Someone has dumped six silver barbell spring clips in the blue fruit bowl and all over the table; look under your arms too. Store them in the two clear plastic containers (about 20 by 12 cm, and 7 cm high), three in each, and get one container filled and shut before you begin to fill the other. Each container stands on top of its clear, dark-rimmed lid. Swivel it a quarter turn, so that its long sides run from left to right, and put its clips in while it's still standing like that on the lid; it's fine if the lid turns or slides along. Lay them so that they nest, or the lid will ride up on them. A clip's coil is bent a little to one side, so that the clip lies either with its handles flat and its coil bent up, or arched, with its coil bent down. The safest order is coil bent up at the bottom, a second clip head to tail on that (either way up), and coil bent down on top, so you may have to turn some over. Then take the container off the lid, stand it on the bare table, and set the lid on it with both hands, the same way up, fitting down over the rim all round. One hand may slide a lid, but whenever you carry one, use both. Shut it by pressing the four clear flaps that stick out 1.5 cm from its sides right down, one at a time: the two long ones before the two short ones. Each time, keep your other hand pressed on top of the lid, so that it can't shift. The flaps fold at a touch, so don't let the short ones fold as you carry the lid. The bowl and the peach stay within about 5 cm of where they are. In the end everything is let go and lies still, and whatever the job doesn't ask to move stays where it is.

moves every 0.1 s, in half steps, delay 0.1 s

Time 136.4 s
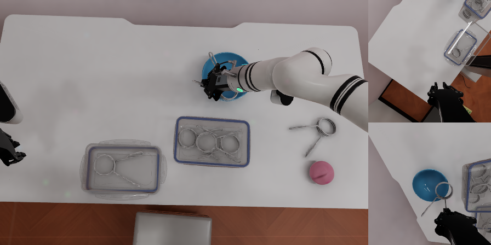C575 R514684320460587527476519405004e575587260 L402679277500600499555500417025e377565241

R447494443494482498496
R464494464496488498496
R462496462494488500496
R454498452494486500496
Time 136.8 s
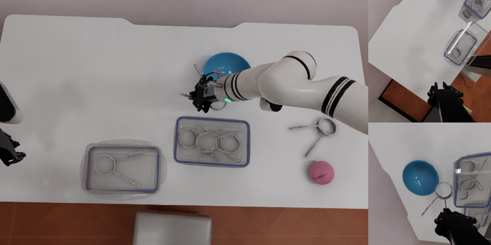C575 R506683311459589520485515402004e573585261 L402679277500600499555500417025e377565241

R443498439492484500496
R460496456494486500496
R460496458494486500496e484510503
R454498450494486500496e480512503
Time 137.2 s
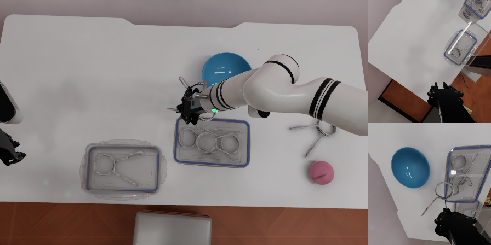C575 R497683302458590513494511401004e570584263 L402679277500600499555500417025e377565241

R443498437492484502496
R460498456494488500496
R460496458494488500496
R452498448494484502496
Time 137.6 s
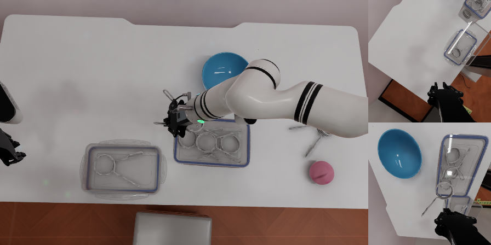C575 R489682293457590505503507400004e566586264 L402679277500600499555500417025e377565241

R443496437492482502496
R458498454494488502496
R458496456494488502496
R454496448492486502496
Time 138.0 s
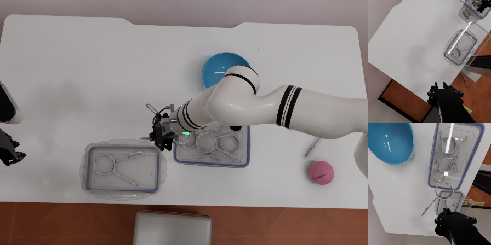C575 R481682284456590497513503401004e561586265 L402679277500600499555500417025e377565241

R443494439492484502496
R460498456494488502496
R460496454494488502496
R456498448494486502496
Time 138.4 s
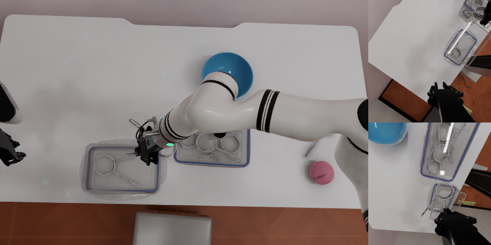C575 R472681274456589489522499402004e555588265 L402679277500600499555500417025e377565241

R443494437492484504496e458518494
R460496454494488502496
R466518458496490502496
R466536460496488502496
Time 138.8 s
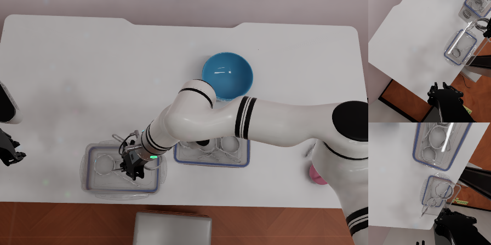C575 R464681265456588482530496405004e548590264 L402679277500600499555500417025e377565241

R474550467496492502496
R487552481
R496540492
R496530494
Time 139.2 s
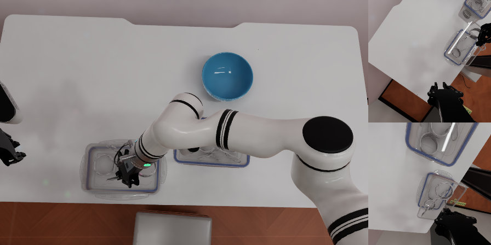C575 R460690262456587479534495406004e543596261 L402679277500600499555500417025e377565241

R496528494
R496526492
R496522492
R496518494
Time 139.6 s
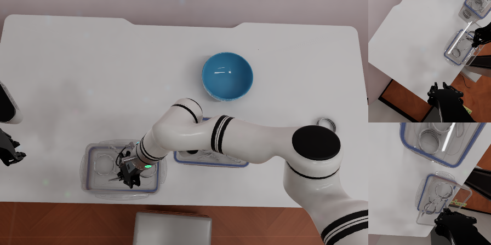C575 R460696262456587479534495406004e541599259 L402679277500600499555500417025e377565241

R498512494
R496510494
R496512496e488498499
R496514496e488498499
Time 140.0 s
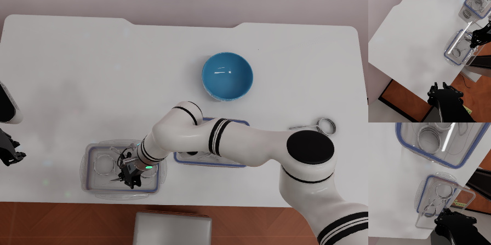C575 R461699261456587479534495406004e539601258 L402679277500600499555500417025e377565241

R496506498
R496502496498500500514
R496498496498500500513
R498498496500500500511
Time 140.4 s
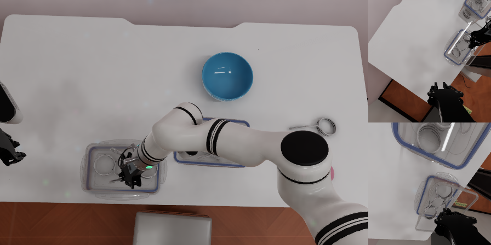C575 R460700261456587479534495406010e538601258 L402679277500600499555500417025e377565241

R498498496
hold
hold
hold
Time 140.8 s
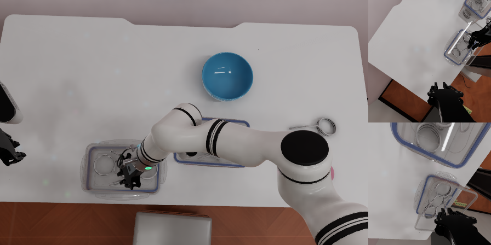C575 R460700261456587479534495406016e539600258 L402679277500600499555500417025e377565241

hold
R508470502
R518442507
R565446523516478503500
R607462529530458503500
R636484537536450500500
